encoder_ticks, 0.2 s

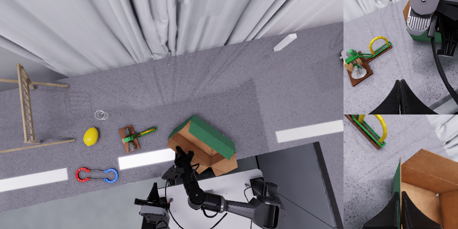R joints 69 116 -106 -49 63 27, 321 123 121, 75 13 -65, 59 -59 55, 3. L joints 33 32 -38 -47 64 73, 197 252 159, 80 -25 -55, -42 -88 -22, 0. Camera 430 129 867, 8 -1 -100, -20 -98 0
2829,3371,837,1487,2764,2351,3,2419,2413,1615,1515,2782,2873,0

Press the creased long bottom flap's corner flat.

2832,3358,837,1483,2760,2352,0,2419,2413,1615,1515,2782,2873,0
